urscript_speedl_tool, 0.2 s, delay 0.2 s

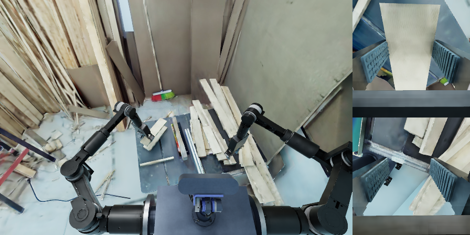R 312 1027 523, 0 100 0, 82 0 58, 57. L -227 1085 687, 9 98 16, -84 -1 54, 60. Camera 1237, -2 78 62, 100 3 0

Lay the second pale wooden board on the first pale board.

speedl(in_tool([-0.024, 0.115, 0.055, 0.00, -0.03, 0.97]), a=5) # right
rq_move(119) # right
speedl(in_tool([-0.006, 0.027, 0.172, 0.00, 0.00, 0.00]), a=5) # left
rq_move(109) # left
